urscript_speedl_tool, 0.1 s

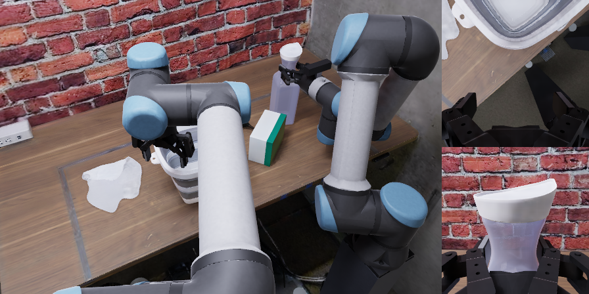R 237 710 1126, -47 5 88, 88 0 47, 48. L -138 652 615, 1 100 0, 97 -1 -25, 85. Camera 958, 0 70 71, 100 1 0

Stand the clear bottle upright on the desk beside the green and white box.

speedl(in_tool([0.000, 0.000, 0.000, 0.00, 0.00, 0.00]), a=5) # right
rq_move(207) # right
speedl(in_tool([0.000, 0.000, 0.000, 0.00, 0.00, 0.00]), a=5) # left
rq_move(0) # left
